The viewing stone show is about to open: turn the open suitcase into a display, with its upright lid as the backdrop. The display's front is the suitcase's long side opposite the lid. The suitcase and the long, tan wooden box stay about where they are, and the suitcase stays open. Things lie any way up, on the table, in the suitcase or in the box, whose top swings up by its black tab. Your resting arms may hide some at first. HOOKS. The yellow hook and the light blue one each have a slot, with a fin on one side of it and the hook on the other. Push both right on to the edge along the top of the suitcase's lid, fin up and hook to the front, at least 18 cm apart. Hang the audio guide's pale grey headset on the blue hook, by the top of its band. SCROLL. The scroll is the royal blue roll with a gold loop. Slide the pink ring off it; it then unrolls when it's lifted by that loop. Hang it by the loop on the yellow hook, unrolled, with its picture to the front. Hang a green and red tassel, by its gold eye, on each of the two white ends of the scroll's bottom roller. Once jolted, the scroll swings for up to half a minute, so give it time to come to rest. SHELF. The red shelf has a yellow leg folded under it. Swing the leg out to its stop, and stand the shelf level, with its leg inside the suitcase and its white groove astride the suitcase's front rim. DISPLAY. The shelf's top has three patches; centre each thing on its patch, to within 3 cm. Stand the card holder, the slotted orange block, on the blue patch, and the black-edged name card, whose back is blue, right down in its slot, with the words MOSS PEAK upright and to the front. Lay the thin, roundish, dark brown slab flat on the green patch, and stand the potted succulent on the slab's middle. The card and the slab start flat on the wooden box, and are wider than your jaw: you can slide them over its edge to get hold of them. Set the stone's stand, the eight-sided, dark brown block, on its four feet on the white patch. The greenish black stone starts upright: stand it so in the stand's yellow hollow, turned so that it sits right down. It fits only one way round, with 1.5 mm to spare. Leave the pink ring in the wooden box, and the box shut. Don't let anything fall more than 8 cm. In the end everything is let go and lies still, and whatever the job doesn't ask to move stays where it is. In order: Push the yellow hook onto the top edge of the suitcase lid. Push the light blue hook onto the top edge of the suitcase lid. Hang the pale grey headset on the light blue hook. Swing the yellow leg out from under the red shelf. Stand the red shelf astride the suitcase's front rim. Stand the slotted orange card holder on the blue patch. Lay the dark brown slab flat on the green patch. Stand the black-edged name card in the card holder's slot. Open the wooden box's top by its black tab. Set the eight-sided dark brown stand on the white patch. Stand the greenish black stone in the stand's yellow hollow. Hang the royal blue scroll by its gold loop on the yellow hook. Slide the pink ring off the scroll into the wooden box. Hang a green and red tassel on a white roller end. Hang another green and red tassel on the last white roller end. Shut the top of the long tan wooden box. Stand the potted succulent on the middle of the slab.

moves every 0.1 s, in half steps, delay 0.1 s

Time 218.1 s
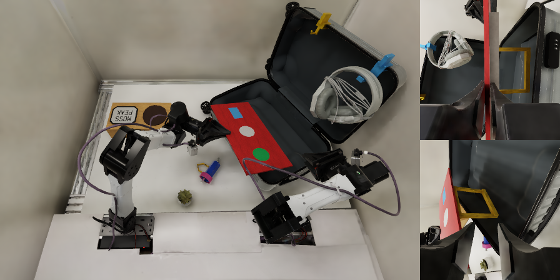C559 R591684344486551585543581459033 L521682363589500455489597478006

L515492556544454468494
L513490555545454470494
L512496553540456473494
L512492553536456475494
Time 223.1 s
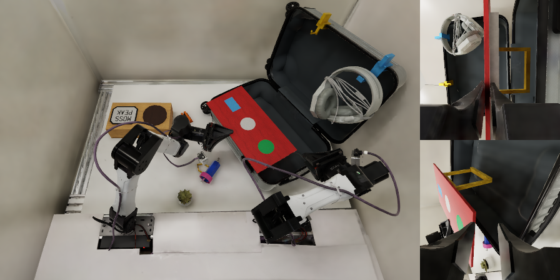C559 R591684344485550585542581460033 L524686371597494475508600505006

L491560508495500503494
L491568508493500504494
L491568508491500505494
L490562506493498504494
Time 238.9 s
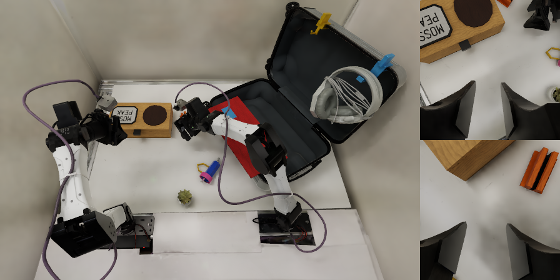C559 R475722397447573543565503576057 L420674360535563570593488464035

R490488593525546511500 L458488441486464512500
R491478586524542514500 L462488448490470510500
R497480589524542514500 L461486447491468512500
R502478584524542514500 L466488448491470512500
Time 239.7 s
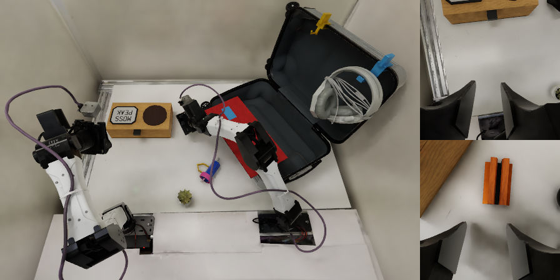C559 R478729410462569562584497554057 L410671348509572569600494493035

R487454537517514513500 L482494469496484509500
R485454534516510512500 L483490470498486508500
R486456533516510512500 L487488473499488510500
R486462528515508510500 L486488476498488508500
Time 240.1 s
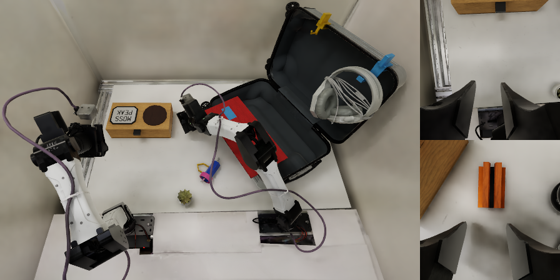C559 R477727412463566565586497551057 L408670344503574567600496500035

R490474519510506506500 L487490477498488508500
R496488509504502502500 L487490477499490507500
R498496501 L490492483501492506500
R499504498 L494492485501496506500
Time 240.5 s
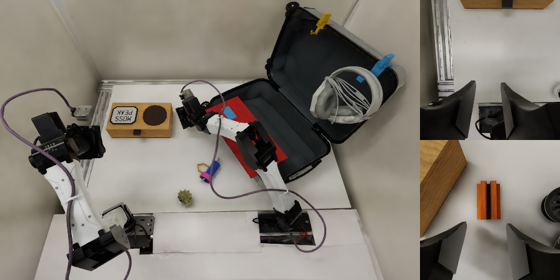C559 R476723416462561570587498549057 L406670342498575566600497505035

R502508495 L498492492501498506500
R502508495 L499492494
R502508495 L500492496
R502508495 L500492496
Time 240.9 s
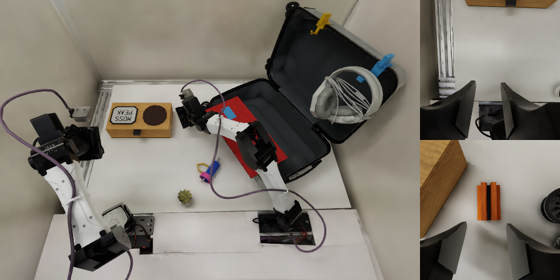C559 R476723416462561570587498549057 L405670341497575566600498507035

R502506495 L501494497
R502508495 L501494497
R502506495
R502508495
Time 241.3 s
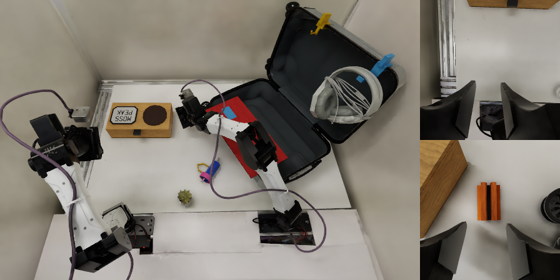C559 R476723416462561570587498549057 L405669341495575566600500507035

R502508496
R502506496
R502506496
R503506498
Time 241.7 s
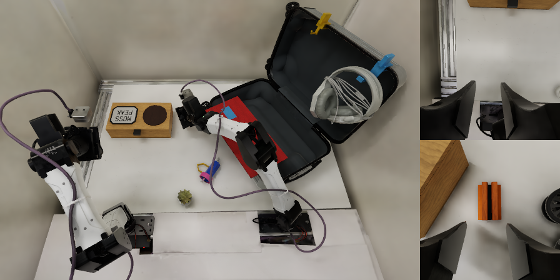C559 R476723415462561569587498549057 L405669341495575566600500508035

R502504499
hold
hold
hold
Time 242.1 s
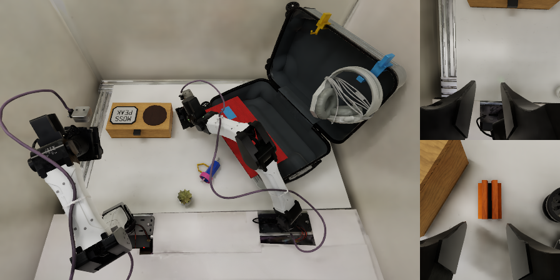C559 R476724415462562569587498549057 L405669341495575566600500507035

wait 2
R499504507
R498508513
R494516522
R488516532
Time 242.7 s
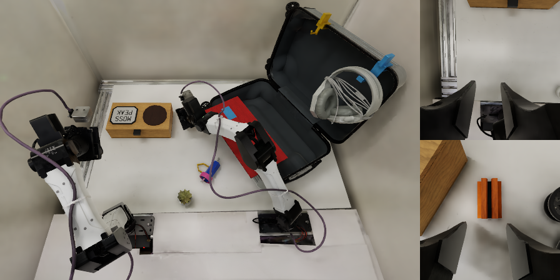C559 R476727415463563568587498549057 L405669341495575566600500507035

R486510536
R486504533
R487500526
R489494518
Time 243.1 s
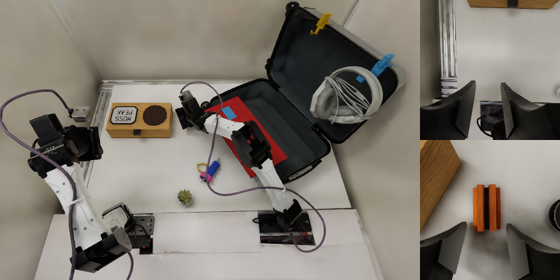C559 R475730420463563568587498549057 L405669341495575566600500507035

R489494518
R491494517
R490496519
R491498521
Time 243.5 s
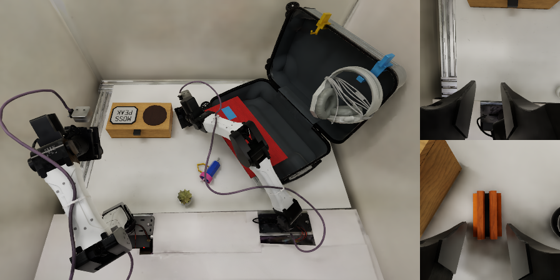C559 R473732421463563568587499549057 L405669341495575566600500507035

R492498518
R494494515
R498490508
R498490505
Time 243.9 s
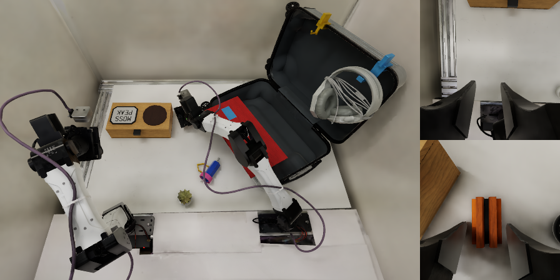C559 R473733423463563568587499549057 L405669341495575566600500507035

R498490505
R498490505
R498492505
R498494504
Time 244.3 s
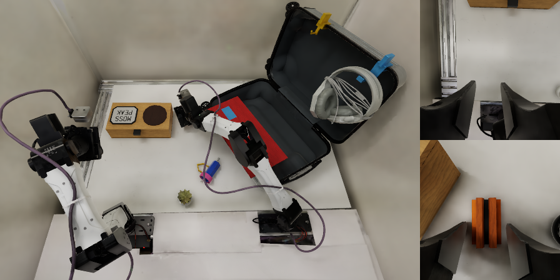C559 R472732423463562569587498549057 L405669341495575566600500507035

hold
hold
hold
hold
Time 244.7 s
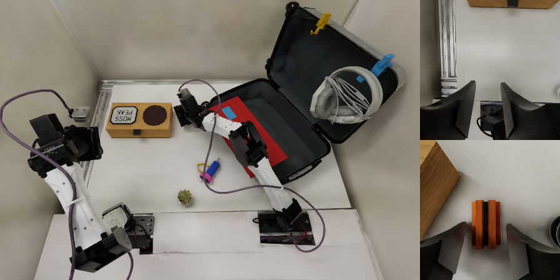C559 R472731424462562569587498549057 L405669341495575566600500507035

R500502500500502500460
R500502500500502500460
R500500500500502500460
R502504499499502498473
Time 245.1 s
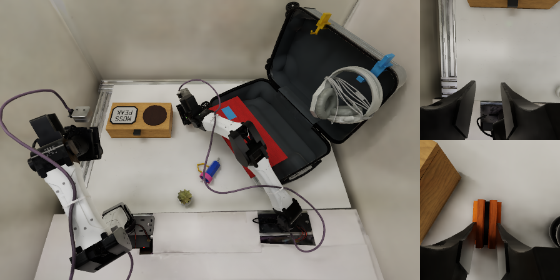C559 R472731424462562569587498549026 L405669341495575566600500507035

R502504499499502498475
R502504499499502498474
R501504497499502498474
R501504497
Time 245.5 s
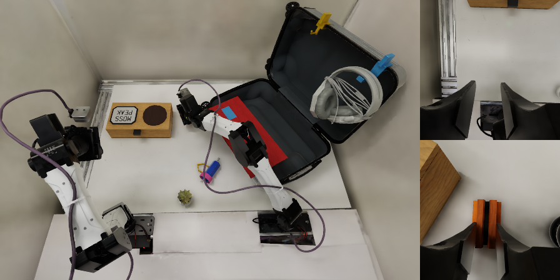C559 R472731424462562569587498549026 L405669341495575566600500507035

R501502497
R501504497
R503502498
R502502499
R502504499
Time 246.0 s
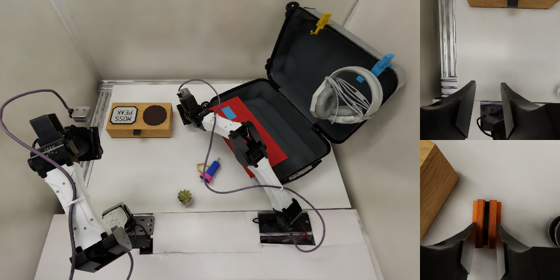C559 R473731424463562569587498548026 L405669341495575566600500507035

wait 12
R502486499
R502468499
R501440497
R499414498
R497386499506498506490
R495360503509496508490
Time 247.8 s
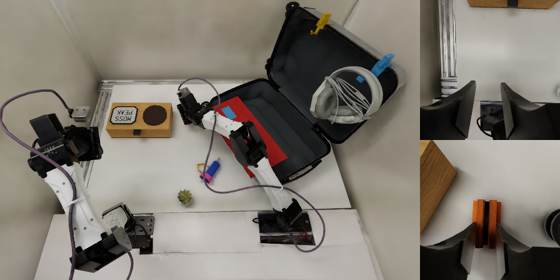C559 R474729423466567567588496548026 L405669341495575566600500507035

R500328496517490513490
R496332498520490514490
R492342502522490518490
R496326498524488518490
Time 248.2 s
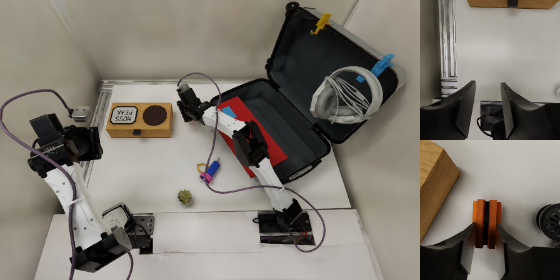C559 R475719422466566567587496549026 L405669341495575566600500507035

R513324486523484517490
R514348485520484514490
R528328480522484518490
R518354492522486518490
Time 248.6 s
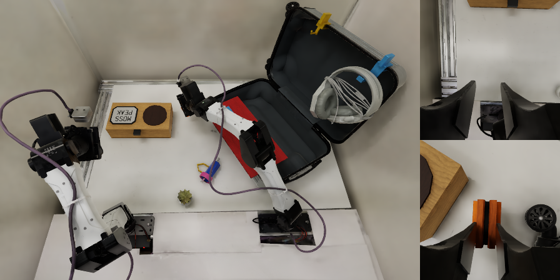C559 R476705420461562568585496552026 L405669341495575566600500507035

R540354482521486516490
R556348477521486516490
R573356475520486514490
R553366484521490516490
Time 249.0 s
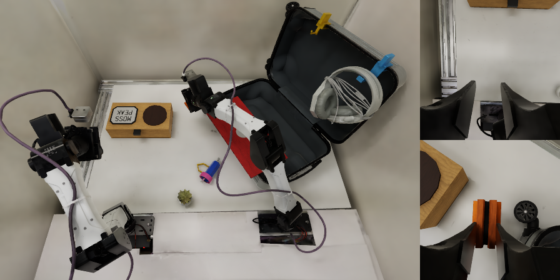C559 R484695417458560568584497555026 L405669341495575566600500507035

R554376486521490516490
R550398483517490513490
R567422476512492509490
R580426480512494509490
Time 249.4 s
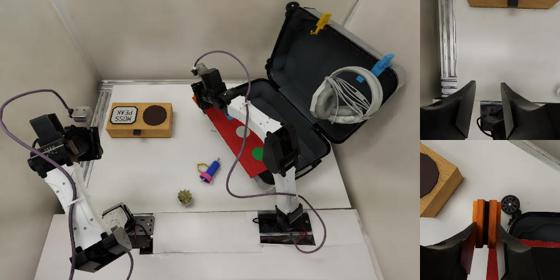C559 R493687415456558569583498555026 L405669341495575566600500507035

R587424479512496509490
R584436478512496509490
R579452474509496508490
R570468474507496505490
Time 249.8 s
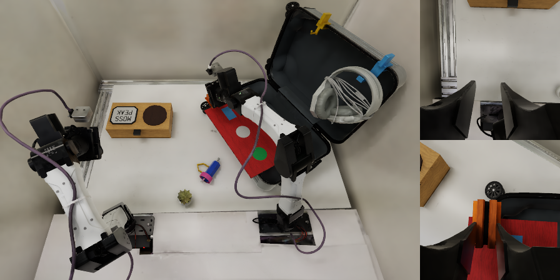C559 R508686413460560569586498552026 L405669341495575566600500507035

R545464482510494506490
R533466486510494506490
R525468483510494506490
R525470483508494507490
